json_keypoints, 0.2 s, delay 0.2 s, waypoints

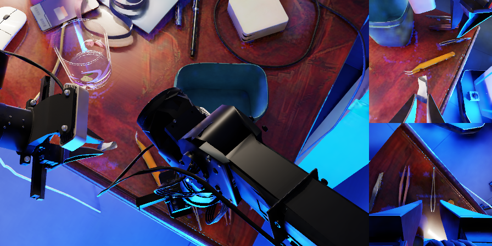R 304 -45 38, 5 2 -100, -31 95 0, 23. L 367 99 51, 1 -82 -58, -100 -3 2, 12. Camera 159 -5 689, 36 -3 -93, 1 -100 4
{"right": {"points": [297.3, -47.7, 158.0, 310.3, -66.0, 38.1, 296.9, -24.7, 38.2]}, "left": {"points": [365.7, 197.4, 120.4, 351.5, 99.0, 51.3, 383.4, 99.9, 50.8]}}

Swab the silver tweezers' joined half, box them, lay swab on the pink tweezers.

{"right": {"points": [321.9, -40.6, 156.8, 342.5, -57.7, 37.8, 329.4, -16.0, 37.6]}, "left": {"points": [366.3, 197.8, 120.6, 354.0, 99.6, 51.4, 381.7, 100.3, 51.0]}}
